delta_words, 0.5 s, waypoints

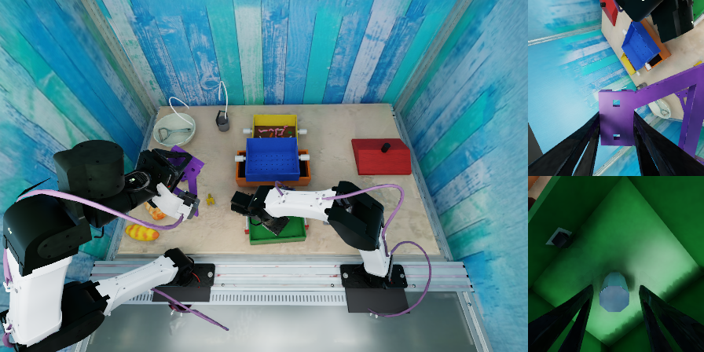R 19 824 287, 18 96 20, 75 -1 -66, 56. L -178 421 271, 45 50 74, -51 83 -24, 40. Camera 852, -2 87 49, 100 2 0

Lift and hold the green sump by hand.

R down 2 away 1 tipnear 1 open 1 L right 0 tipaway 0 close 40
